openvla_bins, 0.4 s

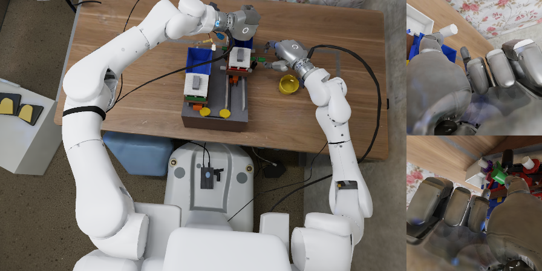R 238 -294 939, -31 -4 95, -11 99 0, 32, tips -63 -140 236, -59 -182 237, -29 -143 139, -8 -144 134, 11 -149 126. L 142 -405 878, 15 -73 67, 99 12 -10, 35, tips -66 144 221, -65 190 222, -33 153 124, -12 156 120, 8 161 112. Camera 1037, 0 -20 -98

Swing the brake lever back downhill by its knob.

124 128 140 128 128 128 92 128 128 128 128 128 128 128 128 128 128 128 128 128 128 128 128 128 128 128 128 128 102 128 128 128 128 128 128 128 128 128 128 128 128 128 128 128
